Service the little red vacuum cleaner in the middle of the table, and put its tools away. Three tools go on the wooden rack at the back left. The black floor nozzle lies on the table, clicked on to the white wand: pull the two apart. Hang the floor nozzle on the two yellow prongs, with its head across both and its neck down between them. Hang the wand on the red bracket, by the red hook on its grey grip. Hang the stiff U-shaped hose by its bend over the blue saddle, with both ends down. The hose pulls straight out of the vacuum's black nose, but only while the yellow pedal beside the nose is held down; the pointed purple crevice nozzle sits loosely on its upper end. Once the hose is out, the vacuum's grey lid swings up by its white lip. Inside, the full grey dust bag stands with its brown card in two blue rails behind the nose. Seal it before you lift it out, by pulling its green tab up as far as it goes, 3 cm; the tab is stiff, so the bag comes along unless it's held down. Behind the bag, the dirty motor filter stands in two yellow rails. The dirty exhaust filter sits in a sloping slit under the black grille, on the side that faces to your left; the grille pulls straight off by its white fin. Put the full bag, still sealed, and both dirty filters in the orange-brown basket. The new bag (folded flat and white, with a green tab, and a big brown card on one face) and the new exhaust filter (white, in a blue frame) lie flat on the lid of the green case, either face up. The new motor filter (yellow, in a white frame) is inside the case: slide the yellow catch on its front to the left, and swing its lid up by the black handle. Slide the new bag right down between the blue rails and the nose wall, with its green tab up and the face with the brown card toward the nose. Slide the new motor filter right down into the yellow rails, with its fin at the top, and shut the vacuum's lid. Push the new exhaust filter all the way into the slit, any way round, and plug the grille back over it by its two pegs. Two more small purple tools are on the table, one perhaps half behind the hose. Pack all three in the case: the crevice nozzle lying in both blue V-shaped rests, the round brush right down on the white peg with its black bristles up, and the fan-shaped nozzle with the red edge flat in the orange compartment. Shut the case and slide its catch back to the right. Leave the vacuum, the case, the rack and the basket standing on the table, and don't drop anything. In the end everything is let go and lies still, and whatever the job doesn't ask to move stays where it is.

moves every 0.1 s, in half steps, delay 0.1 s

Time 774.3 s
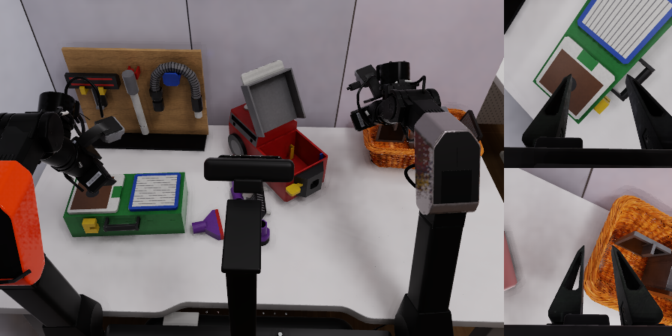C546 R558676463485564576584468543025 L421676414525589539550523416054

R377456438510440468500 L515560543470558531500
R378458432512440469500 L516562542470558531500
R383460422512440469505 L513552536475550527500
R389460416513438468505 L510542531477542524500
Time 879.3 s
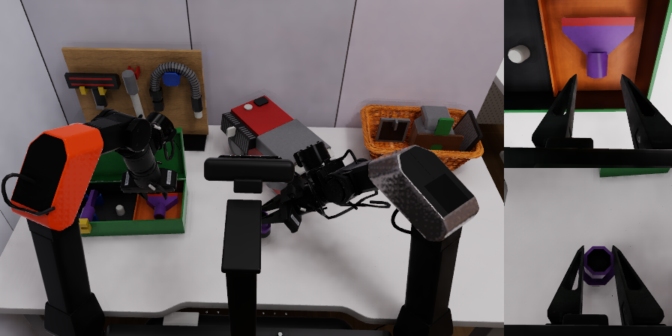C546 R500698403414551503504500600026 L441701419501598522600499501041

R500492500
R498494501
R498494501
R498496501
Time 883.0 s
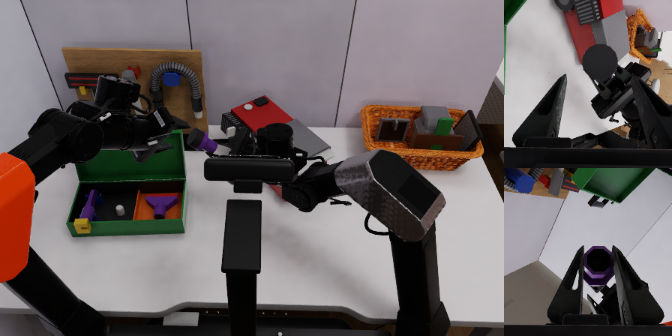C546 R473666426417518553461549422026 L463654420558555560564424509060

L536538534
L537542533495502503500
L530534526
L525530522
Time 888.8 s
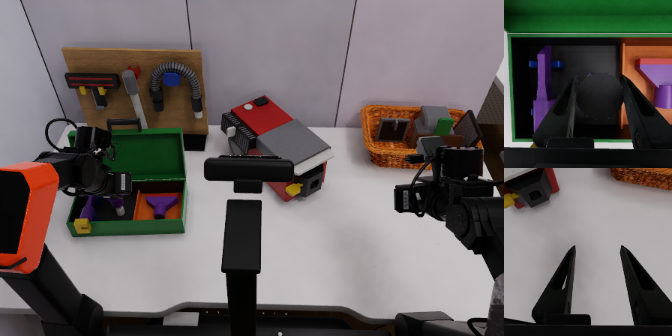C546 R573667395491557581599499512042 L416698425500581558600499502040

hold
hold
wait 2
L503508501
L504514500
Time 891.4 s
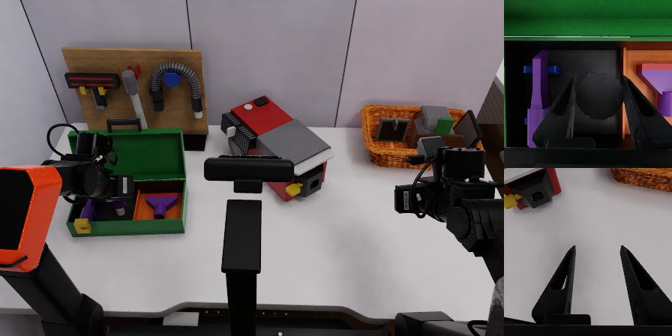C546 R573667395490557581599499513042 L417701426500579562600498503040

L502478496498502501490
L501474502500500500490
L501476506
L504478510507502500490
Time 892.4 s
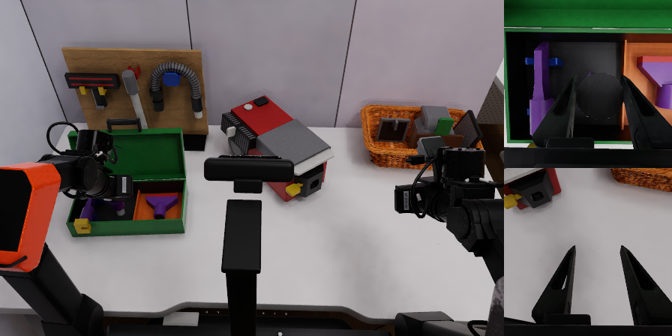C546 R573667395490557581599499513042 L417700424499581558600499503040

L499492503
hold
hold
hold
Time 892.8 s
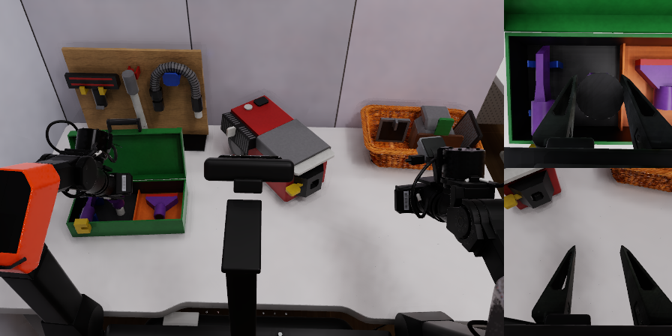C546 R573667395490557581599499513042 L417699425499581559600499503040

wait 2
L499512498498500501490
L498524497496500500490
L499528498
L499524498
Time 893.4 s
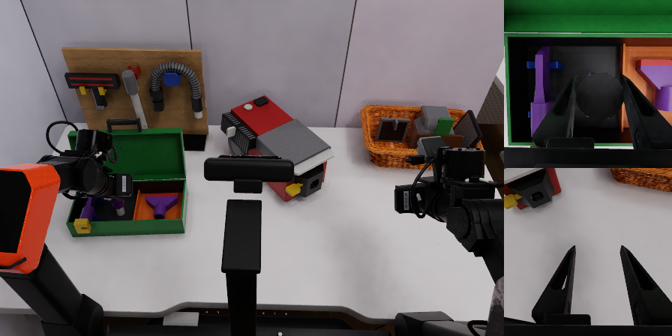C546 R573667395490557581599499513042 L417701425499581559600499503040

L500518500500500500490
L500510500
L500506500
L501504502
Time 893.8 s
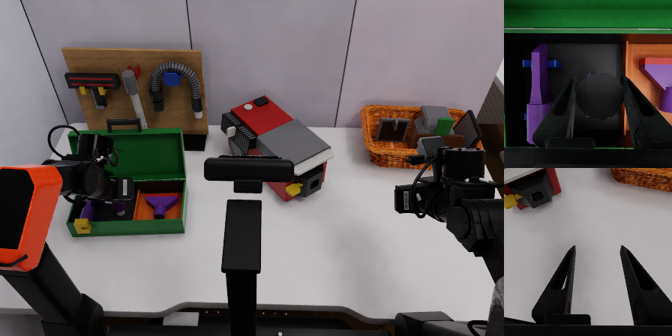C546 R573667395490557581599499513042 L417703425499581559600499503040

L501504502
L501504502
hold
hold
hold
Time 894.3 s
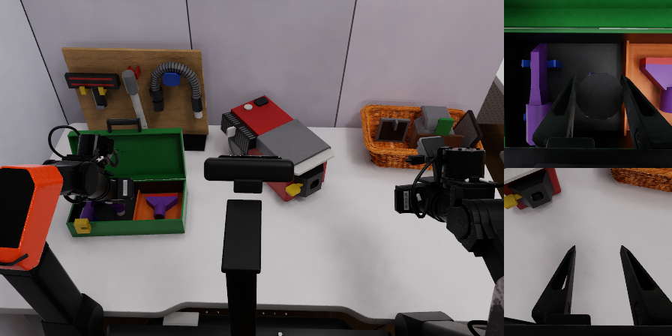C546 R573667395490557581599499513042 L417703425499581559600499503040

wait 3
L500508500
L499514498
L500518500
L500520500
L500512500500500500514
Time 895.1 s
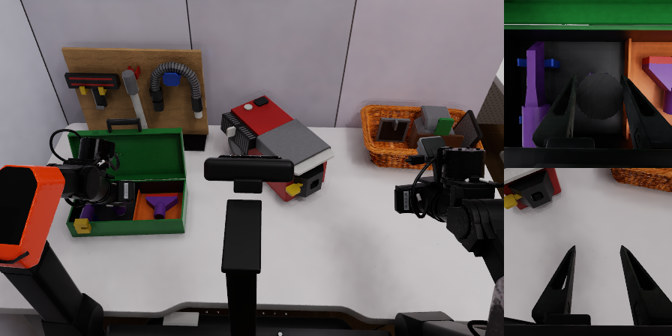C546 R573667395490557581599499513042 L417706425499581559600499503040

L500506500
L501502497500500500512
L500502496
L500502496
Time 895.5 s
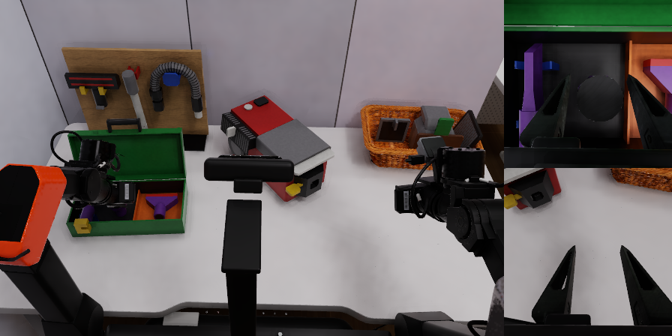C546 R573667395490557581599499513042 L417706425499580560600499503054

L500502496
hold
L501472483502500499500
L503442470504502500500
L502428466504500500500
L502430466
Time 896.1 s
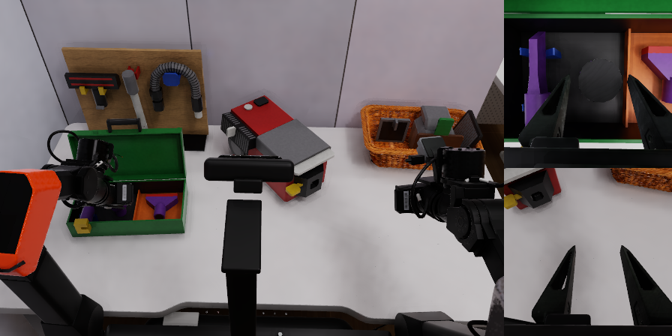C546 R573667395490557581599499513042 L417700420500581559600499502054

L501458478
L500480493
L499494498
hold
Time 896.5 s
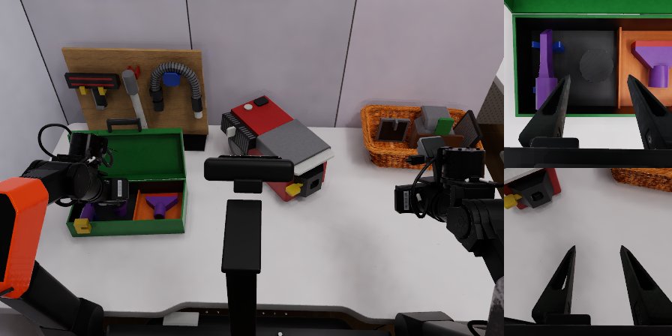C546 R573667395490557581599499513042 L417695417500580560600498502054

hold
L503490512497516514500
L507480526497532525500
L511464545501544535491
L511456548499550540491
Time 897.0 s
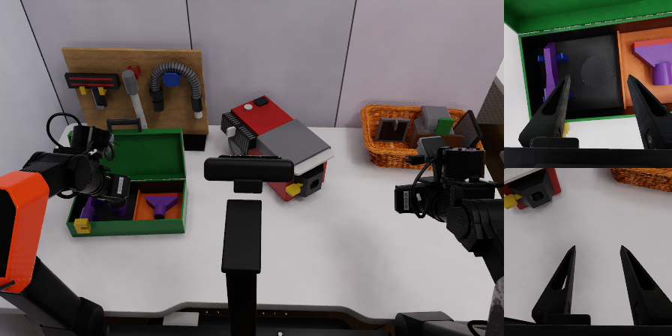C546 R573667395490557581599499513042 L417691421499580560597514483051

L513450551500552542489
L514450553500552542494
L516454552500552542491
L514454553499552540493
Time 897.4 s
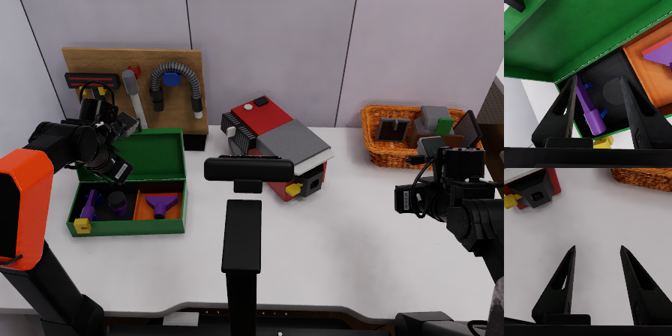C546 R573667395490557581599499513042 L419680430497579562575543449038

L514454553499552540495
L514454553500552542500
L514454553500552542500
L514454553502552541500
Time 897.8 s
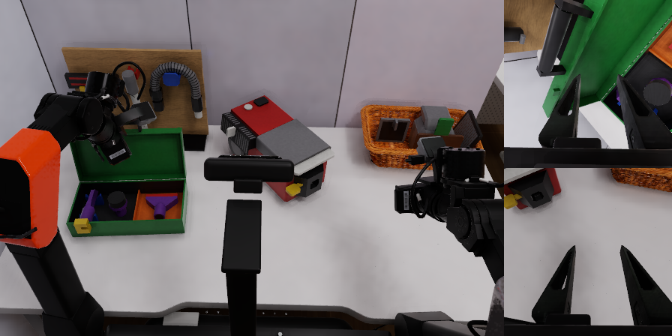C546 R573667395490557581599499513042 L421670439497577563534560428034

L512456546503544536500
L509458537503538531500
L507478522501520516500
L505496511
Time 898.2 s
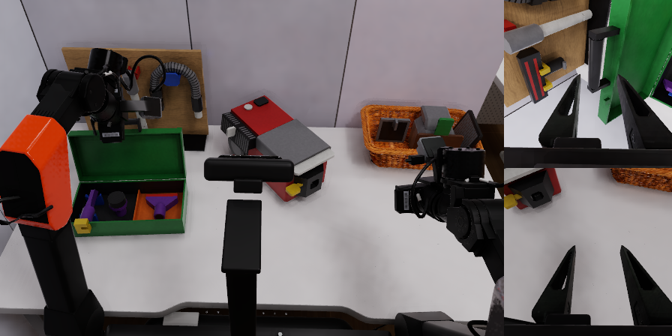C546 R573667395490557581599499513042 L423661446498575567502567425034

L502504503
L501504502
hold
hold
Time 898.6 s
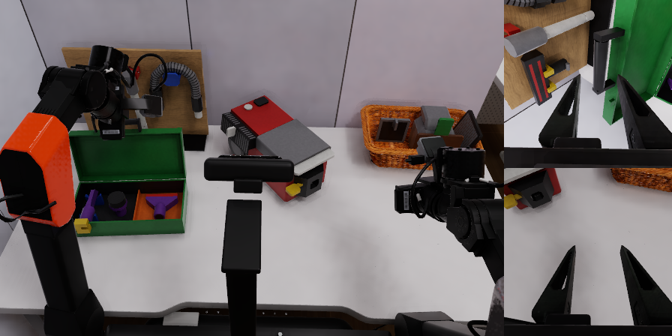C546 R573667395490557581599499513042 L423662446498575566502566425034

L500522514
L498544527
L495550526
L494542525
L498520515499500498483
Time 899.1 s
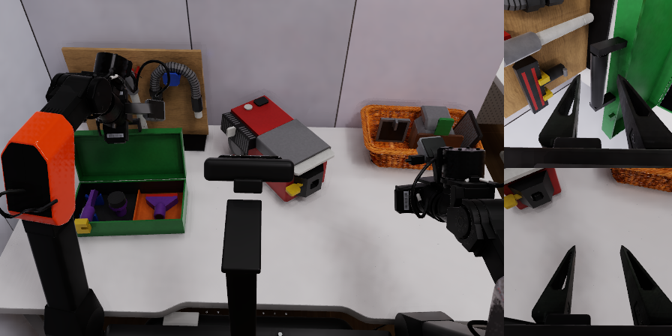C546 R573667395490557581599499513042 L423669451497575566502566425034

L503506508501500497483
L499498503502500499475
L498498501500500500482
L500500500500500500486
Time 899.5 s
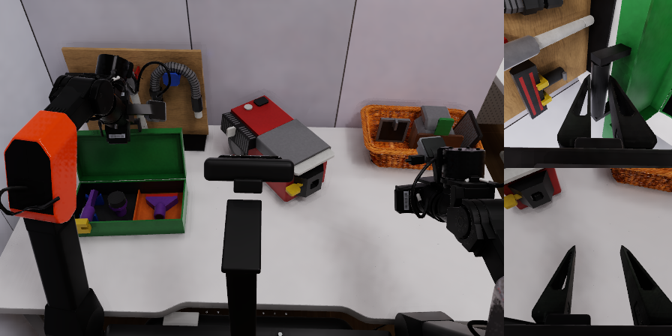C546 R573667395490557581599499513042 L423670452498575566502566425015

L500502500500500500486
L498500501500500500486
L499490468497500499490
L501480433496500500490
L500484406490500499490
L503490395489500497490
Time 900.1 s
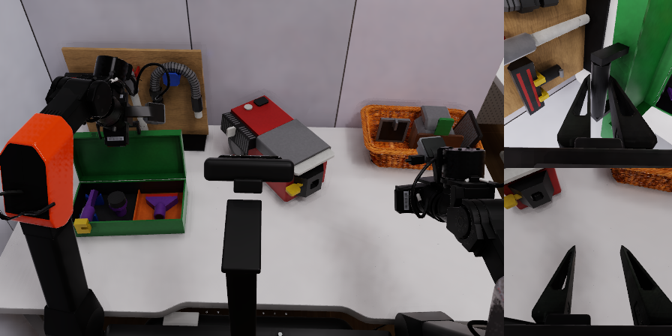C546 R573667395490557581599499513042 L423668444498577564503564423015

L500504398490500499490
L500514398488500500490
L502526400488500500490
L502534405490500499490
